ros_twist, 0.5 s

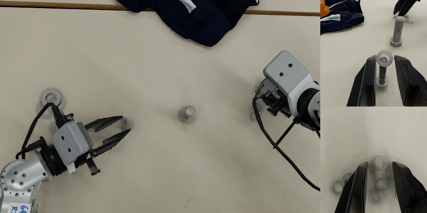R 359 -187 17, 42 40 -82, 69 -73 -1, 26. L 291 78 66, 45 -85 -27, -88 -47 2, 18. Camera 241 10 683, 13 0 -99, -3 -100 0

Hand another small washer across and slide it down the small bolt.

right_twist: {linear: {x: 0.000, y: 0.000, z: 0.000}, angular: {x: 0.00, y: 0.00, z: 0.00}}
right_gripper: {position: 0.025}
left_twist: {linear: {x: 0.000, y: 0.000, z: -0.002}, angular: {x: 0.05, y: 0.02, z: -0.01}}
left_gripper: {position: 0.000}
